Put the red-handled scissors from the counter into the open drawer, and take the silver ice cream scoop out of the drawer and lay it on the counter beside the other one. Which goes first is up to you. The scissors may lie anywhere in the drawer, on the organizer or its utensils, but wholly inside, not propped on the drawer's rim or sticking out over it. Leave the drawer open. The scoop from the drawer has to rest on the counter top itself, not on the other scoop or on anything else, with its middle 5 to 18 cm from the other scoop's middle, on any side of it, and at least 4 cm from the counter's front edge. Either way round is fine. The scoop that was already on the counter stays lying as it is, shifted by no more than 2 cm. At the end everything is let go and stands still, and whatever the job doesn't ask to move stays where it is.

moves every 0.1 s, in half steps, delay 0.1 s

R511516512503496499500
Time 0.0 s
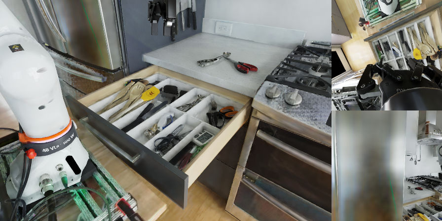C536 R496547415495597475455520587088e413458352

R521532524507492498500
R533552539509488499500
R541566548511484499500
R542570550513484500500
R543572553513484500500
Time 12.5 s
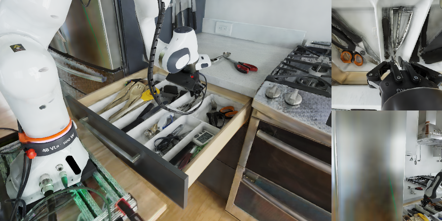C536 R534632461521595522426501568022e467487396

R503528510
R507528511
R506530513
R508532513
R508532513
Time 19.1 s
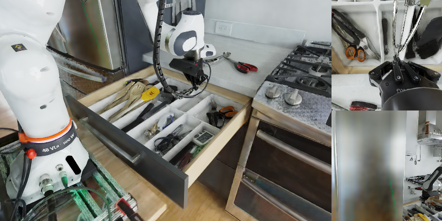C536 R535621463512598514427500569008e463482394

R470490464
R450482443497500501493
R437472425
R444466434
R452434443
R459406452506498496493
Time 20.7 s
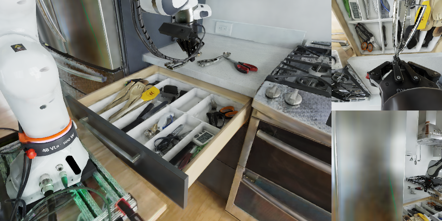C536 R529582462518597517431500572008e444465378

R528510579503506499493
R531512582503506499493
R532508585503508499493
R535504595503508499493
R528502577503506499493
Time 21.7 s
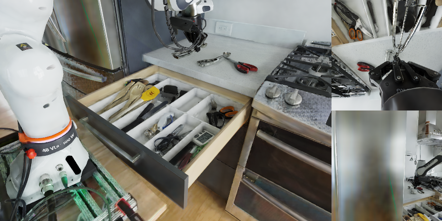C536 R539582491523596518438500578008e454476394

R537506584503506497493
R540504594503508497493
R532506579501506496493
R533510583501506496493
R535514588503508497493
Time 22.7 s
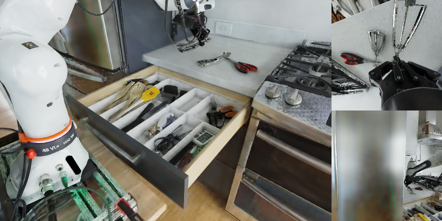C536 R548585516527594518445500584008e462496410

R522542546
R517540536
R512534527
R509532522
R506530519
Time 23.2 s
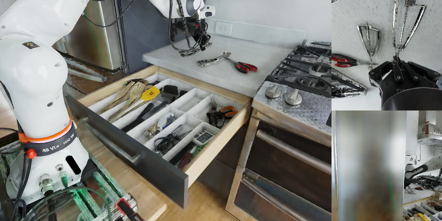C536 R551593521528594518446500584008e464505414

R505526516
R506524515
R506522515
R506520515
R506520515
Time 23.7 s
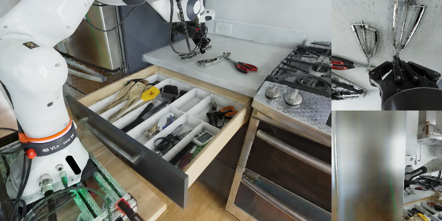C536 R551597522528594518446500584008e465508416

R504516514
R504510512
R502506511
R503504510
R503502510
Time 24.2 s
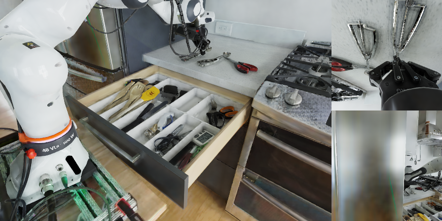C536 R551598522528594518446500584008e466510416

R503504510
R502504507
R502504505
R501502504
hold
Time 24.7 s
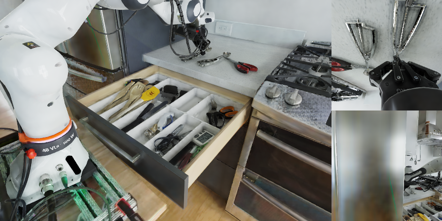C536 R551599523528594518446500584008e466511416

hold
hold
hold
hold
hold
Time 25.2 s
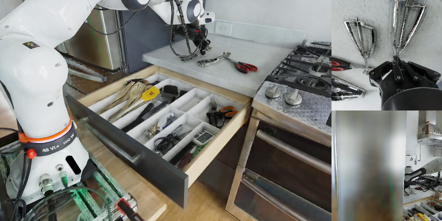C536 R552599524528594519446499584008e466511417

hold
R498500499500500500525
R498498499500500500525
R498496499500500500524
R499496497499500502515
R494474494499500502506
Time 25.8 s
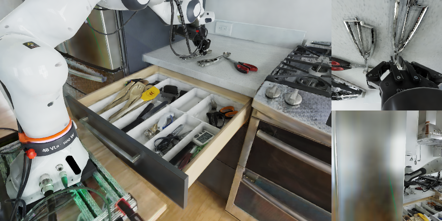C536 R552599524529594519446499584033e466511416

R489454490
R482428483494486500500
R474410476488470498500
R484422454484458499500
R496440437481452500500
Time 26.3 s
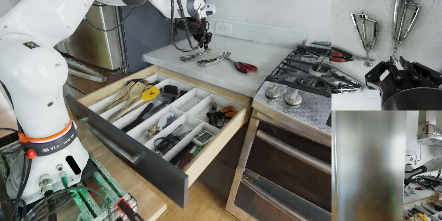C536 R552587525530593521437503578032e466507414

R514468422478448501500
R527488416478446501500
R536500413479446499500
R540504414479446499500
R540504414480444497500
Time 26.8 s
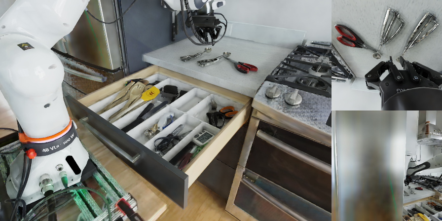C536 R561584513526594520417512554032e469502408

R542502415480444497500
R542500415480444497500
R541500417480444497500
R542500419480444497500
R544502420480444497500
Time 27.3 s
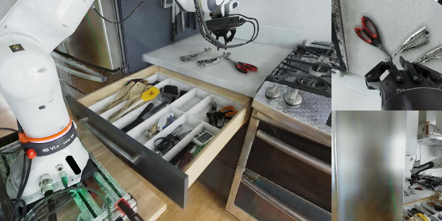C536 R573585498524595519404520522032e475502402

R547502423480444497500
R551502426482444498500
R550502435484448497500
R547504444486454497500
R541504455488460498500
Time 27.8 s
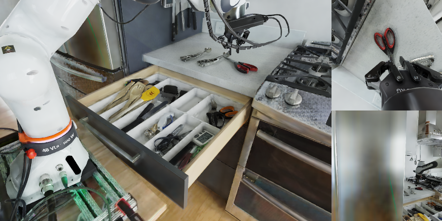C536 R584585484522596516404524488032e480502396

R524504474492472499500
R519502481492476499500
R517500482493478502500
R517500482493480502500
R517498481494482500500
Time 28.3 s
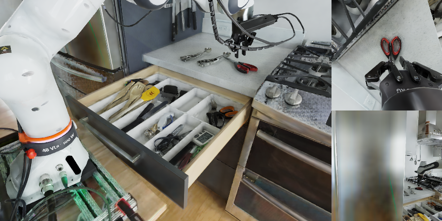C536 R588586479521597515407524473032e483504394

R517500482496484501500
R514500484496484501500
R512500485495486502500
R512500485495486502500
R508498488496488501500
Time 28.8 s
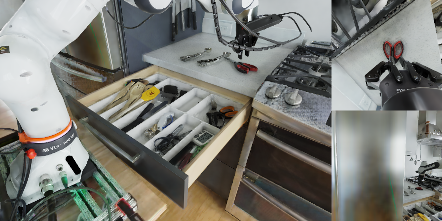C536 R591587476520597514409524466032e484506393

R504498493497492501500
R501498496497494501500
hold
hold
hold
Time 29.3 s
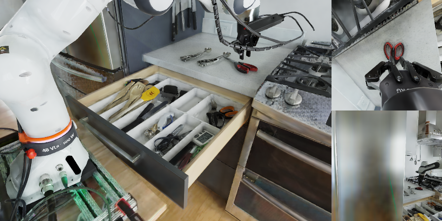C536 R592587476521597514410524463032e485507393

hold
hold
hold
hold
hold
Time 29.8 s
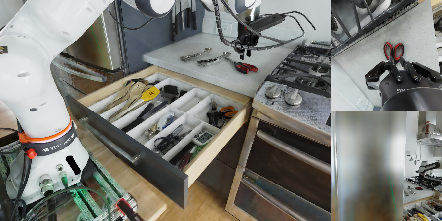C536 R592586475520597513410523462032e485508393

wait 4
R506514496
R511530491
R517544489
R520550490
R521540494
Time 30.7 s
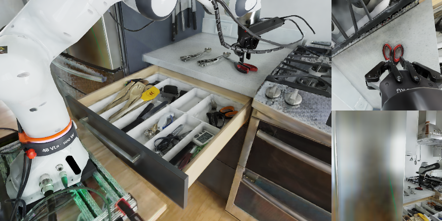C536 R592591473518598512410521462032e486510393

R521532501
R521526505
R519522506
R516516508
R516514510
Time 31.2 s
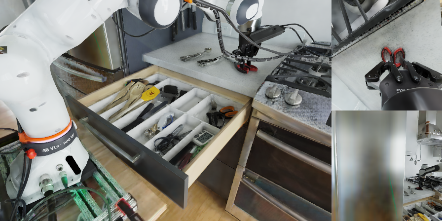C536 R594597473517598512410521462032e488514393

R516514510
R515516512
R515518512
R513516513
R509514510
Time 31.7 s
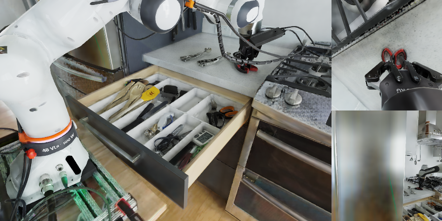C536 R595599473518598513410521462032e489516393

R508514509
R506514508
R506514506
R506514506
R504514506
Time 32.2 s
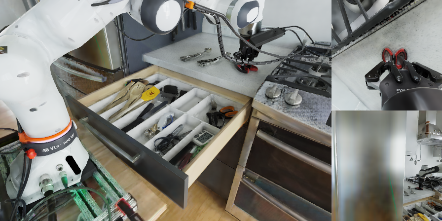C536 R596599474519597513410523462032e489517394

R501514503
R502512501
R500512500
R500512500
R498512499
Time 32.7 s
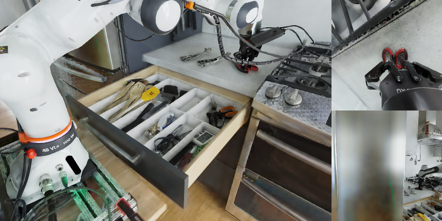C536 R596599474520597513411524462032e488517394

R498512499
R498512499
R498512499
R498512499
R498512499
R498504499
R498496499
R498496499499500502511
R498496499499500502511
R498496499499500502509
R501490498
R501486498
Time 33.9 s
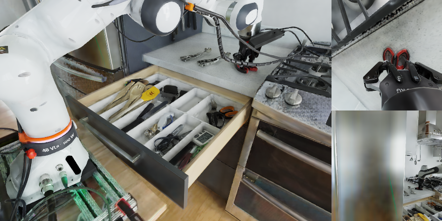C536 R596600475520597513411523462043e489518394

R499486497
R499488497
R497490497
R496494499
R496496499
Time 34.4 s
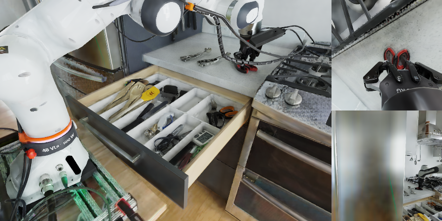C536 R597599474520597513411523462043e489518394

R497502501
R499508502
R500510500
R500510500
R499510496
R498508489499502502500
R496508482499502504500
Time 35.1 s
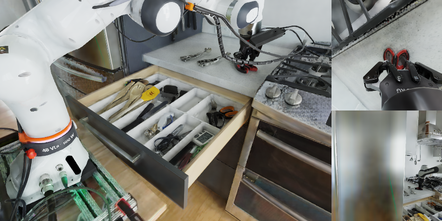C536 R596599474519597512410523462043e489518394

R492508474497500508500
R488506466497500509500
R486504459494500511500
R484500454494500513500
R480498453494502513500
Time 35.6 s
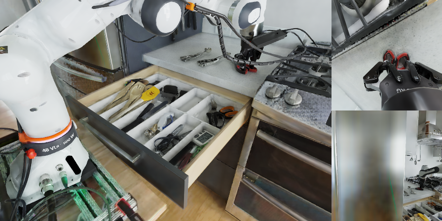C536 R596601468515598508410517461043e489517393

R474498447495502515500
R469498443495502515500
R460498438494502517500
R454498438494504517500
R450496436494504519500
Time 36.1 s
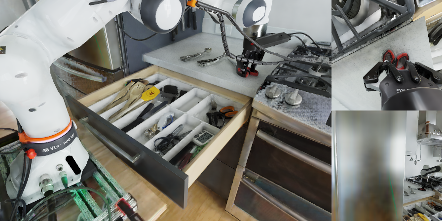C536 R593601459508600503408508462043e489514391

R447496438494504519500
R456474451495502513500
R463454466499502510500
R470444496500508506500
R475444519503514503500
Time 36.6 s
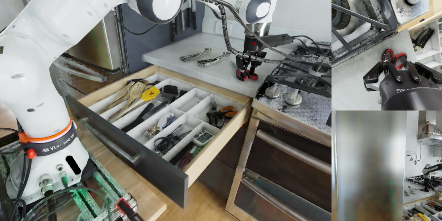C536 R589597452501600499407501463043e489509388

R479462543504522499519
R482482557504528499519
R486496559504528499517
R494502542504522499508
R502508537504520499516
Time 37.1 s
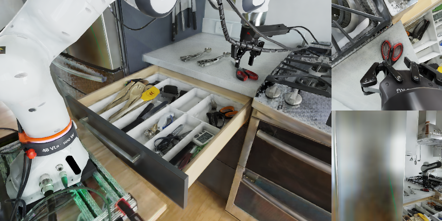C536 R585591460502600500404502474063e487508391

R507510530504520499516
R507508530504518499514
R505508529504516499500
R503508528504516499500
R504508527504516499500
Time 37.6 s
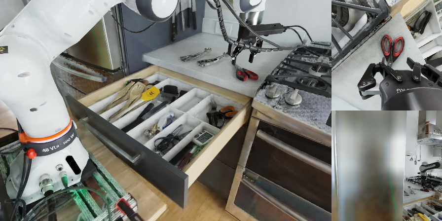C536 R585591464503600501402503481079e486510393

R504506525503516499500
R505506523503514499500
R504506518503512499500
R504508512504510501500
R504508508504508501500
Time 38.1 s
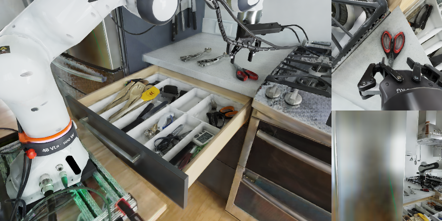C536 R585591468504600501401504485079e486512395

R505508504502508501500
R505506504502506501500
R503506503502506501500
R502506505
R501504504
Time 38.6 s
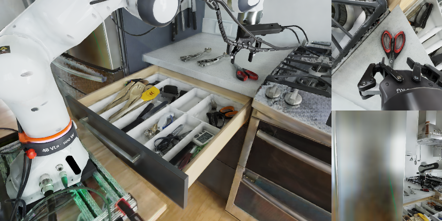C536 R586592468504600502401504487079e487513395

hold
hold
hold
hold
hold
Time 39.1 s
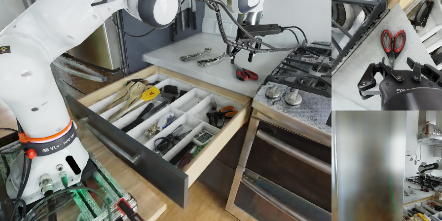C536 R586592468504600502401504489079e487515396

hold
R503516503500502500500
R508528507503504499500
R508530507
R511532510
R513530511
R514526513504502495500
R514522513504502495500
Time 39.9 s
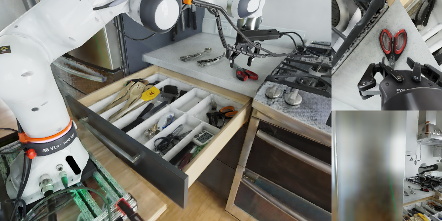C536 R586598469503600502401503490079e487518396

R515520512504502495500
R514518509504502495500
R514520509
R512516508
R510512508
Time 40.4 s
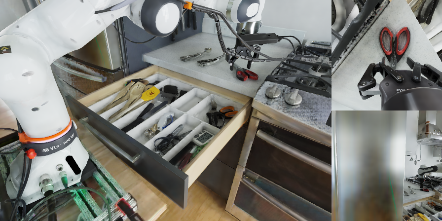C536 R586601469503600503400503491079e488520397

R510508508
R510504508
R510504508
R511502506501500496460
R511502506501500496460
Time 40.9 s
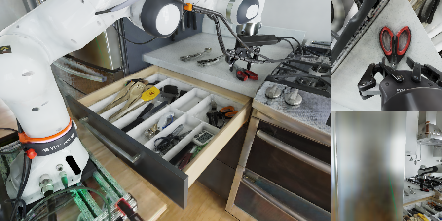C536 R587602470504600503400504491076e488521397

R509504505501500496460
R507504504501500496460
R504502501501500498460
R501498498500500500460
R501498498500500500460
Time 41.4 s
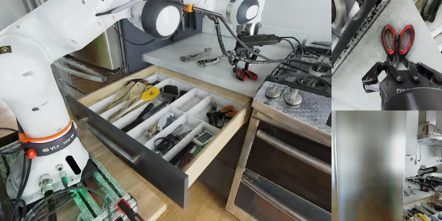C536 R588602470505600504401505491052e488521397

R499498497500500500460
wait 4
R499498497
R499498497
R497498497
R497498497
R497498497
R497498497
R497498497
R497498497
R497498497
R497498497
hold
hold
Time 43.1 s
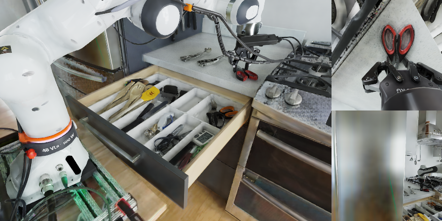C536 R588602470505600504401505491052e488521397

hold
hold
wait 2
R501482503
R499468502
R496448501
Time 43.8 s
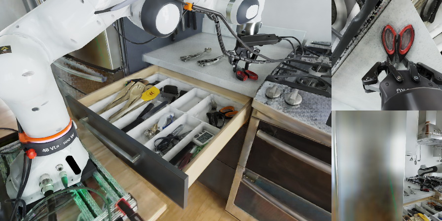C536 R588600470505600504401506491052e488519397

R490434499
R475424493
R463420490
R463444490
R470468490498500506490
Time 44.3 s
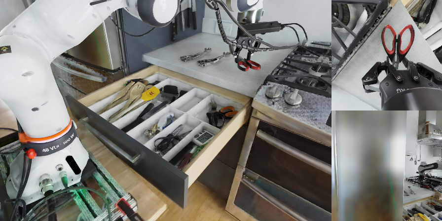C536 R587587470508600505401508491052e486513396

R478490490498500506490
R483502494498500506490
R487506495
R490504499
R492500499
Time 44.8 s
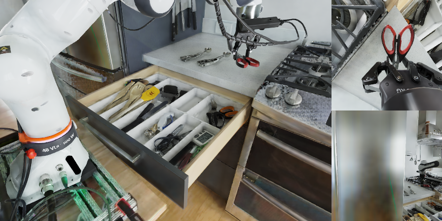C536 R585586469506600503401507491052e485508395

R496496501
R497496501
R500496500
hold
hold
